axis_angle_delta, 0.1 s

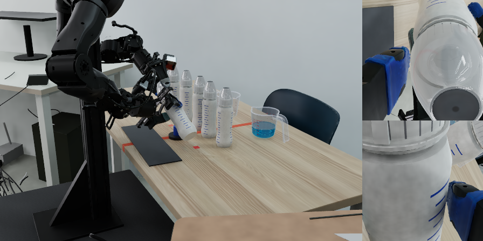R 205 -120 135, 91 28 -30, 40 -51 76, 47. L 207 -55 181, 22 -77 -59, -3 -61 79, 42. Camera -270 -1127 508, 42 84 -34, 90 -45 0

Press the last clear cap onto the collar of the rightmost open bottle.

right gripper: 2.8
left position: -0.2 -0.2 -0.1; rotation: -0.52 0.85 -0.03 0.7; gripper: 2.5
